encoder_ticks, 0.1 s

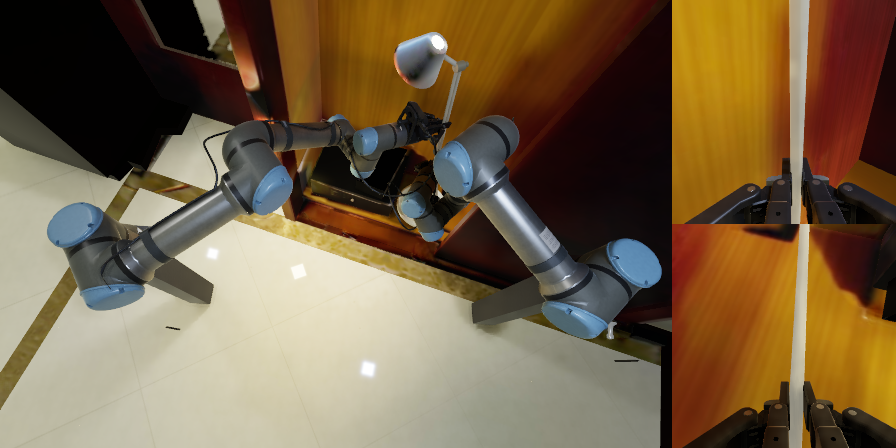R joints -227 -14 105 -221 210 -155, 476 -320 400, 82 -39 -41, 27 91 -32, 14. L joints -143 -172 -41 20 80 -2, 481 -288 609, 44 -88 -20, -89 -46 6, 10. Camera -262 27 1545, 37 1 -93, 7 -100 1
-529,1884,3247,-472,4439,282,14,424,87,1582,2277,2964,2029,10

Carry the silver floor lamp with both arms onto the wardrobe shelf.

-533,1891,3239,-477,4439,276,0,426,82,1595,2278,2962,2030,0
